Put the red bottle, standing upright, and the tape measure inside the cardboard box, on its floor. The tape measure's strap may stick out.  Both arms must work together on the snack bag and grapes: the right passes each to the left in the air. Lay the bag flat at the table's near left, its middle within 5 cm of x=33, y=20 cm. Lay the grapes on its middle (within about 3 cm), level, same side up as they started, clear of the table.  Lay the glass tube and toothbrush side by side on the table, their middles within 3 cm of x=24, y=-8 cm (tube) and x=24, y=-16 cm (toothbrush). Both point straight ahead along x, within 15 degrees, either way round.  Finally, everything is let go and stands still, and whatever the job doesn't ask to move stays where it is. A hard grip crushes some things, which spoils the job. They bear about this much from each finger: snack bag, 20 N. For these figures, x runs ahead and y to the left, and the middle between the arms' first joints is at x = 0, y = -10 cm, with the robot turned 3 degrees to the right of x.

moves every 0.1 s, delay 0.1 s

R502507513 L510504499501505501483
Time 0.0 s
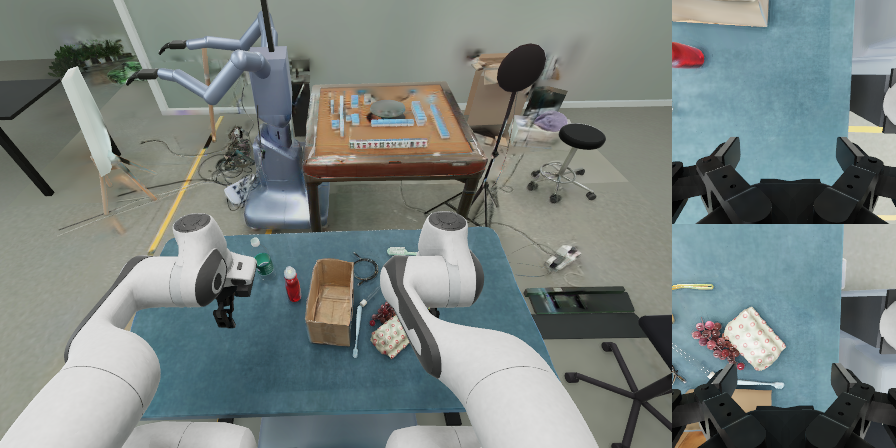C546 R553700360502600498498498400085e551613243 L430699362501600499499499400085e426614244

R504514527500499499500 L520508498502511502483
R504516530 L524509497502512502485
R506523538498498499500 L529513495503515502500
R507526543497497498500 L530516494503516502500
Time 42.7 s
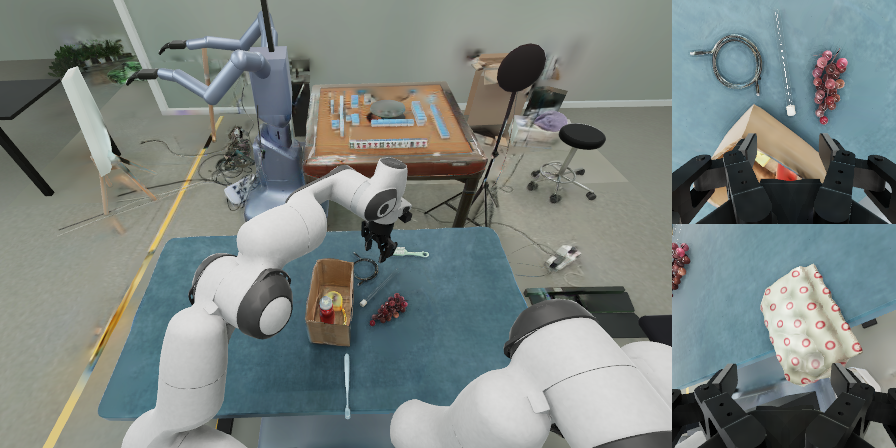C546 R623752312457576550578559478085e577610285 L528712419490599491562499422056e455635335

R511506483508508513500 L534553522499488503500
R511507483508507513500 L526559516499492502500
R510507484509507513500 L519563511500495502500
R509507487507505510500 L513551507501497502500
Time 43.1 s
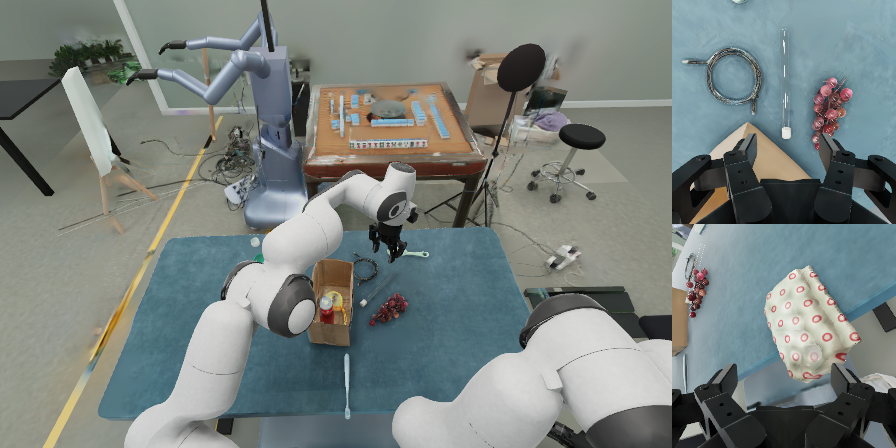C546 R624752309454565560568570476085e585614290 L535724425490599488570498429056e463649342

R509508487507505510500 L510549506
R508508489507506511500 L509550504
R508506489509507512500 L509555503
R508507490507505510500 L508549501
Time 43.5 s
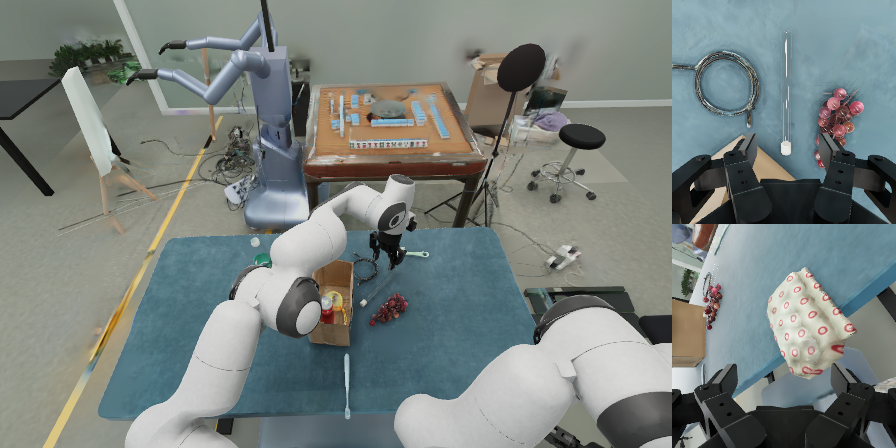C546 R625752306452557567558578476085e593618293 L536736426490599487572498430056e465655344

R508508488508506511500 L507553499
R508508488509508512500e540530493 L506556498
R508508489510508513500e539530490 L505554498
R507512489512510515500 L505543497
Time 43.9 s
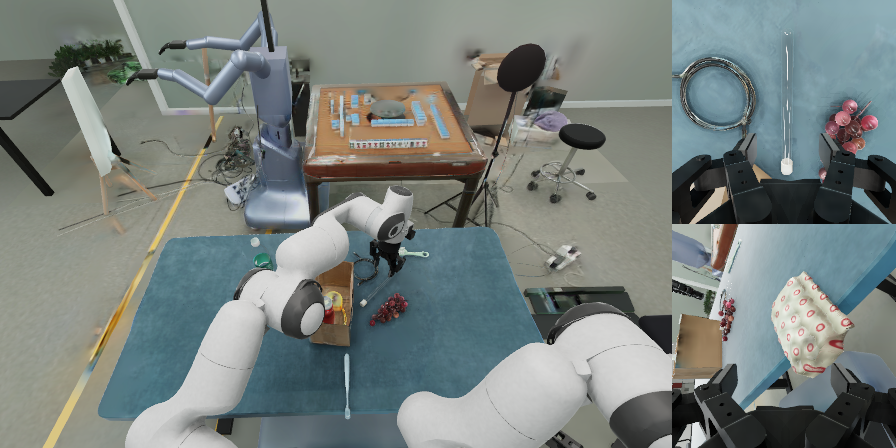C546 R626752304452547574548585477085e600624293 L536747427490599487572498430056e466660345

R507516491513512518500 L504531497
R506522495514514520500 L504520497
R505528499515514521500 L504514498
R504525500511510517500 L504513498
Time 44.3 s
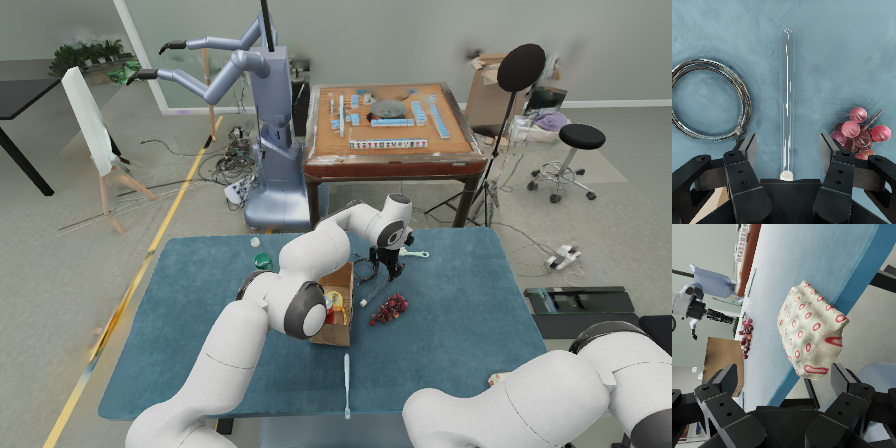C546 R627755303457531585533593482085e610632290 L536753427490599487572498430056e467662346

R503525501511508516500 L504513498
R505521502510507514500 L504512497
R506517503510508513500 L503511497
R506514501508507511500 L501507499
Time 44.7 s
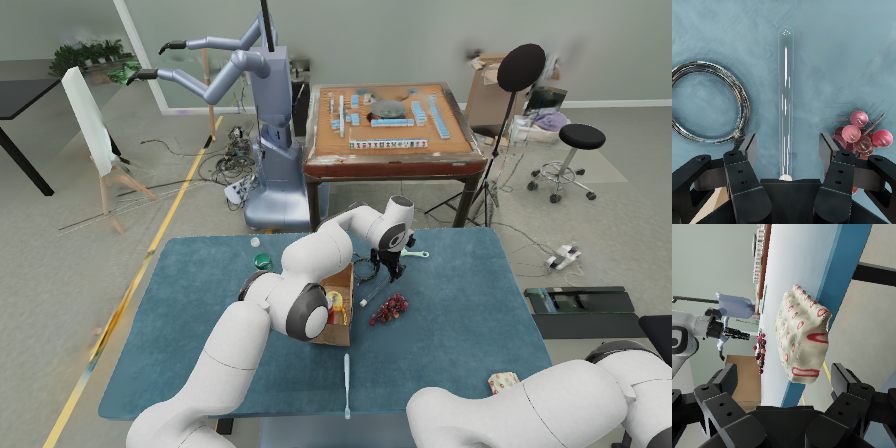C546 R626761304462518591518598488085e619643288 L537755426489599489572500430056e468662346

R506512499508506510500 L499504501
R506511499508506510500 L498500502
R506510500508506510500 L499499502
R505512500508506510500 L500498501
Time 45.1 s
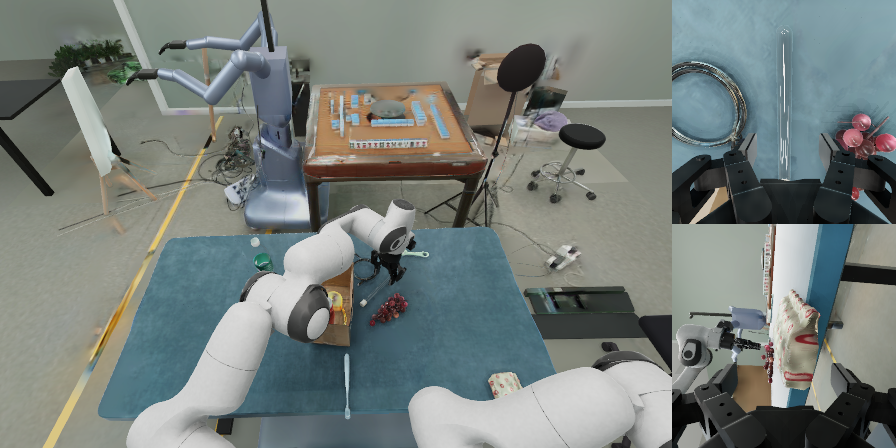C546 R626764305466511594509599492085e623649286 L538757426488599489572501430056e469663345

R505511499507506509500 L500498500
R505509498506504507500 L500498500
R505506498505503505500 L500498500
R506503498504502503500 L501498500
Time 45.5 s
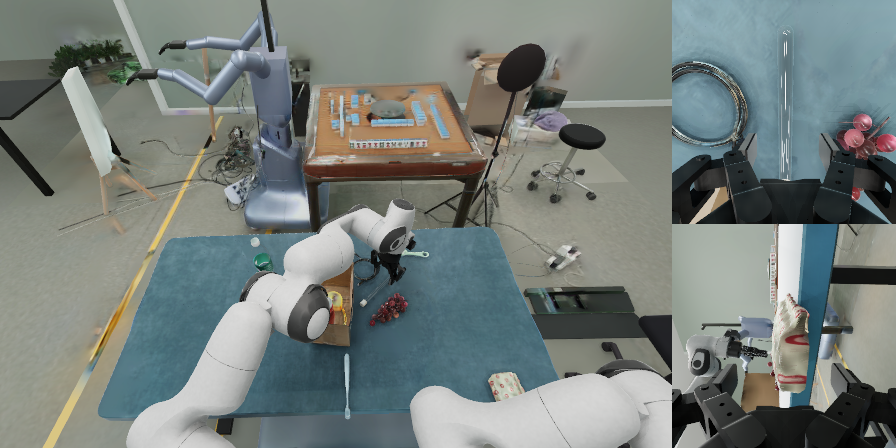C546 R626766305470506595503600495085e626654284 L537757426488599489572501431056e469663345

R506502498504501503500 L501498500
R506501498504501503500 L501498499
R505502498503501502500 L501498499
R502503498 L501498499
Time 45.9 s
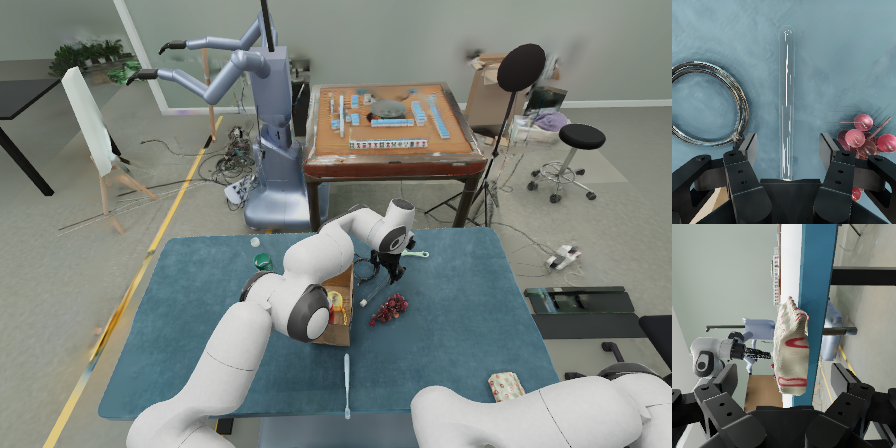C546 R627766305471503596501600497085e626655283 L537757427488599489572501431056e469663346

R500503498 L501498499
hold
hold
R500498501
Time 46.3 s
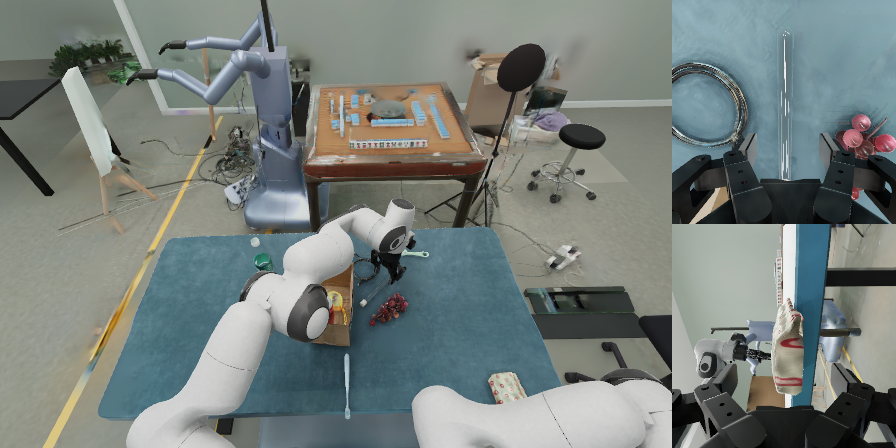C546 R628768304472502596500600498085e627657281 L538756427489599489572501431056e469663346

R500498501
R500498501
R499498501
R499498501
R499498501
R499498501
R497498510500499500483 L497513498499500500480
R495498517500499500483 L495523497499501500480
R495498519500500500484 L494526497499501500482
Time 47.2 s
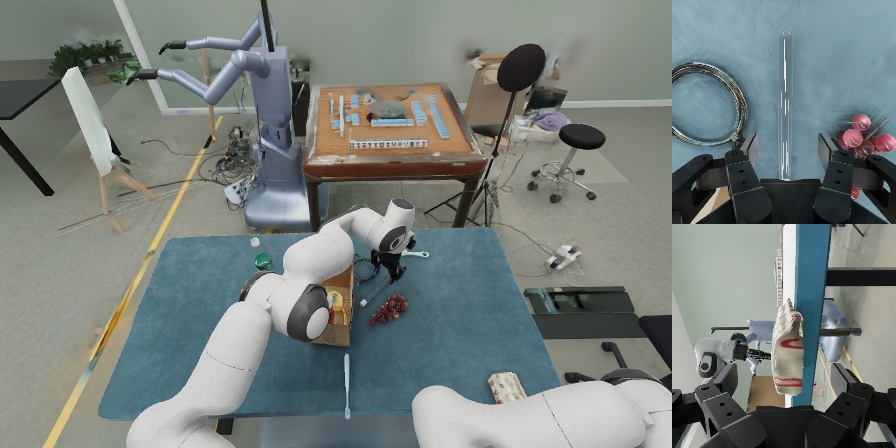C546 R628768305471501596500600499078e627658282 L537757426489599489572501431047e468663346

R493498523 L495530498
R492498522 L497529500
R492498521 L498526501
R493498515 L499520502
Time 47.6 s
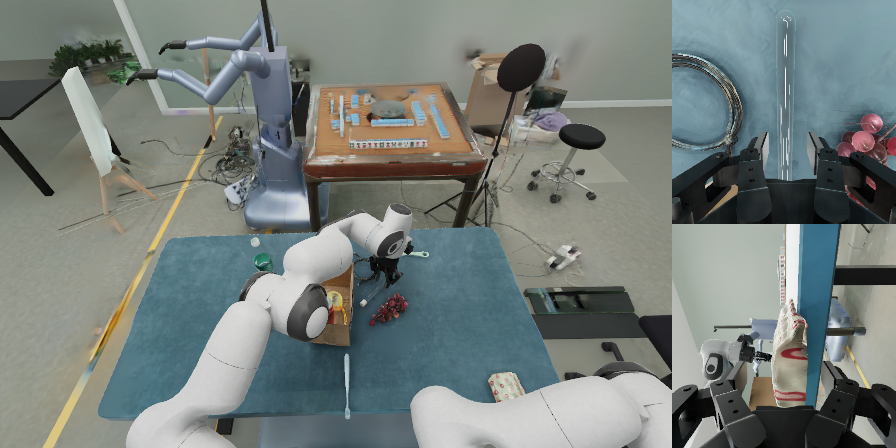C546 R627767311470499596499600500068e627657285 L536762425488598487572500431036e468664346

R494499513497501499500 L499516502
R494500511497501499500 L499513503
R495500511497501499500 L499512503
R494500512497501499500 L499512503
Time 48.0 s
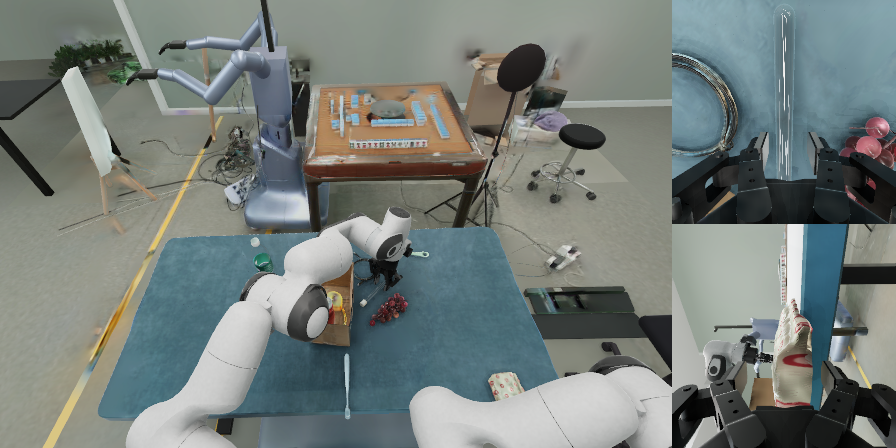C546 R625767314470499595499600501068e627656287 L536765424488598487572499431036e468665347

R494500512497501499500 L499512503
R494500512497501499500 L499513503
R495500509497501499500 L499512503
R496501507497501499500 L499511504
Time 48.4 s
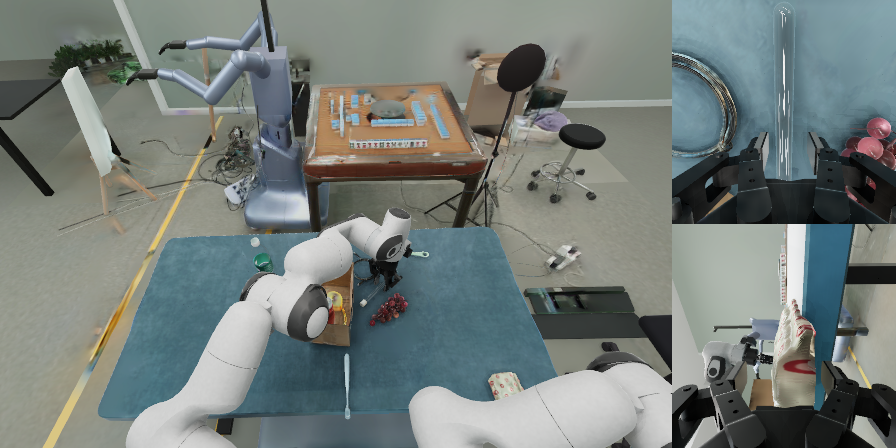C546 R625767317470499595499600501068e626656288 L536766424488598487572499431036e468665347

R496501504497501499500 L499510504
R497501503497501499500 L499510504
R497501502 L500509504
R497501502 L500509503
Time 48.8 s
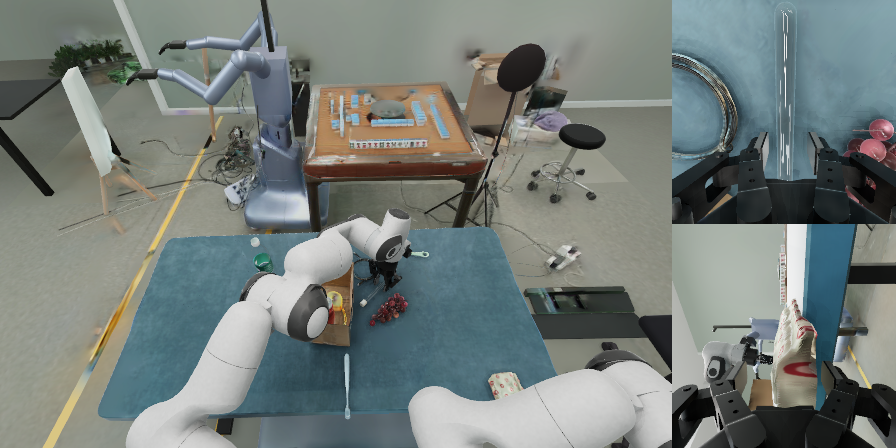C546 R624767318470500595500600500068e626655288 L535767425489599487572500431036e468665347

R497500502 L500506501
R498499502 L501503500
R499499502
hold
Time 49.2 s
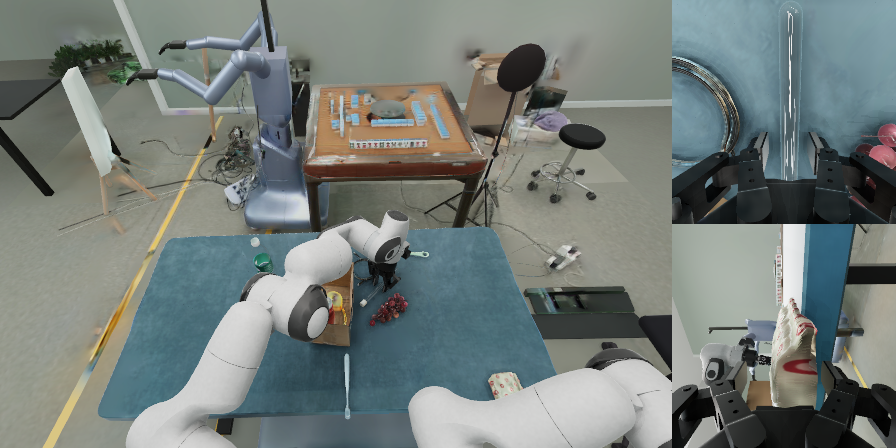C546 R624767318471502596500600498068e625654288 L535768425489599488572500430036e468666347

hold
hold
hold
hold
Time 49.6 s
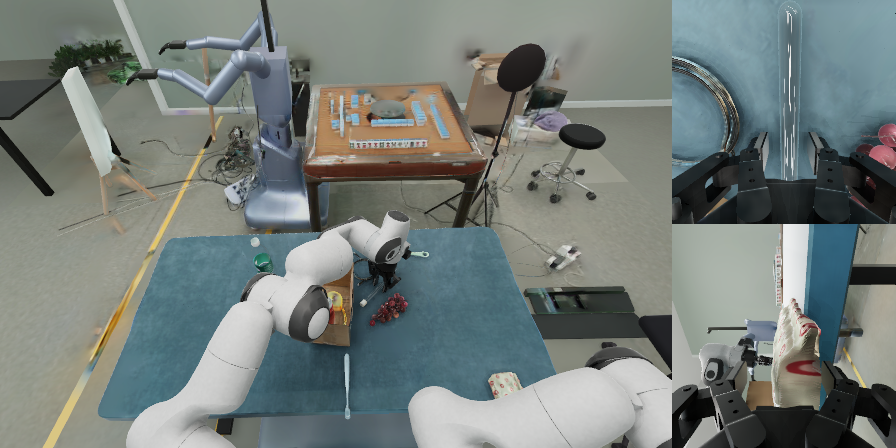C546 R624767318471502596501600498068e625653289 L535768425488599488571500430036e468666347

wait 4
R500501499501500500460 L502499499500499499464
R500501499501500500460 L502499499500499499464
R500501499501500500460 L501500499500499500466
R500501499501500500471 L500501497499500500481
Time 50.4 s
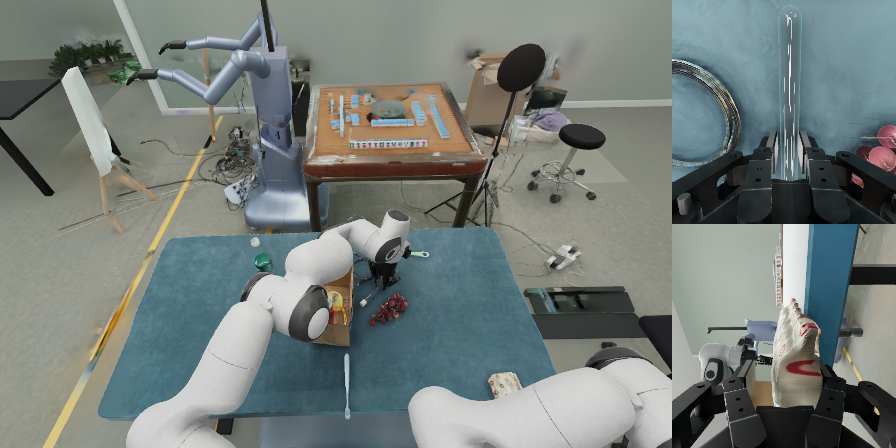C546 R624767318471502596501600498046e625653289 L535768426489599489571500430018e468666347

R500501499501500500486 L500497497499500500485
L498493498499500500485
R500494499504500501500 L498478500499500501485
R500486499507500502500 L498463501
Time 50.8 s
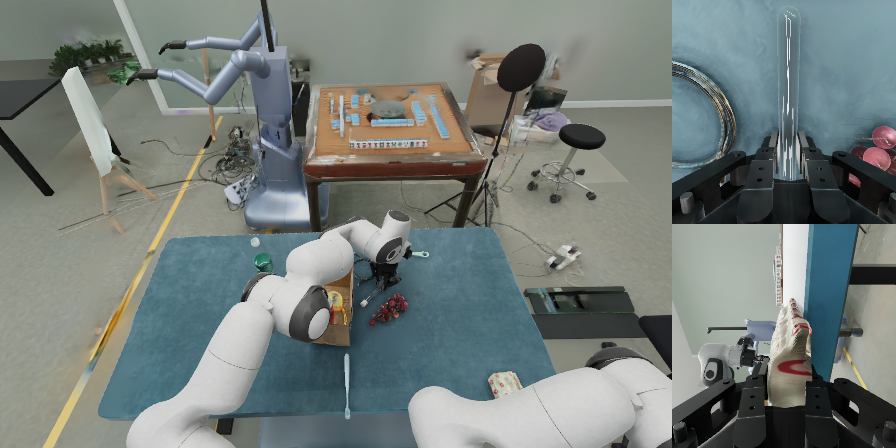C546 R624767318471502596500600498025e625653289 L536768425489599489571500430016e469665346

R500481499509500502500 L498454501
R499470504512499503500 L497435502
R497460508513497504500 L497421503
R493452520511493503500 L497412504
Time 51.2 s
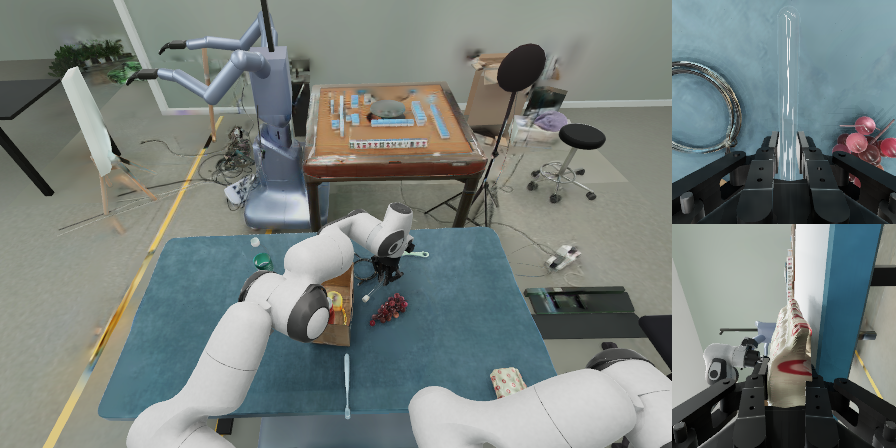C546 R624762320472495596498600505025e625653288 L538758426490599489572499430016e468662345

R489447530509490503500 L497408504
R479440540506484502500 L495409501500499501490
R469433547504480502500 L493413498
R470445535501483501500 L491439498
